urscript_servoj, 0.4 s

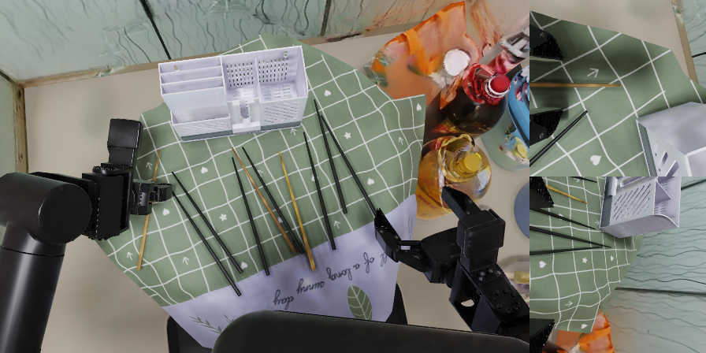R joints 57 -8 -3 -145 -6 27 4, 269 -216 154, 80 15 -58, 16 -99 -2, 82. L joints -9 32 -17 -104 60 79 29, 376 230 19, 27 -8 -96, -28 -96 0, 21. Camera 176 35 908, 21 -3 -98, -16 -99 0
servoj([1.0005, -0.1480, -0.0491, -2.5322, -0.1081, 0.4799, 0.0744]) # right
rq_move(0) # right
servoj([-0.1608, 0.5553, -0.2949, -1.8070, 1.0464, 1.3727, 0.5070]) # left
rq_move(189) # left

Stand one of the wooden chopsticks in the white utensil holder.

servoj([-0.1664, 0.5645, -0.3133, -1.7945, 1.0489, 1.3540, 0.5014]) # left
rq_move(255) # left
